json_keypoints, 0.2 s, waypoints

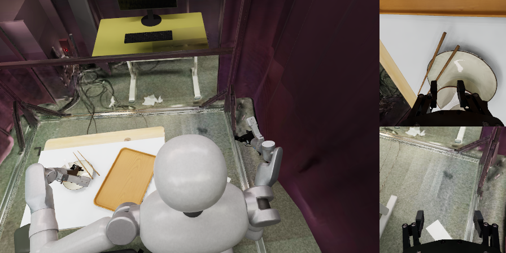R 462 -329 162, 77 22 -60, 27 -96 -1, 69. L 331 571 160, 36 -13 -92, -83 40 -39, 27. Camera -161 12 1260, 54 -4 -84, -11 -99 -2
{"right": {"points": [369.7, -356.1, 234.4, 449.7, -286.4, 162.7, 473.9, -372.4, 161.8]}, "left": {"points": [287.0, 586.9, 271.0, 310.9, 580.4, 151.2, 350.3, 561.5, 169.4]}}

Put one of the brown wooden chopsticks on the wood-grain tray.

{"left": {"points": [309.1, 572.5, 253.6, 328.0, 569.1, 133.5, 359.3, 548.7, 145.4]}}
